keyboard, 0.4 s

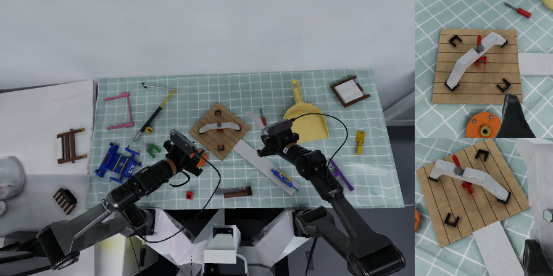R 147 855 267, -38 74 56, 89 12 44, 16. L -88 803 216, 49 68 55, 75 0 -66, 37. Camera 1062, -6 95 30, 100 6 0

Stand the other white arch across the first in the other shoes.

R> a7 f1 w4 k2 e1 x16 L> a9 r3 w6 e4 l1
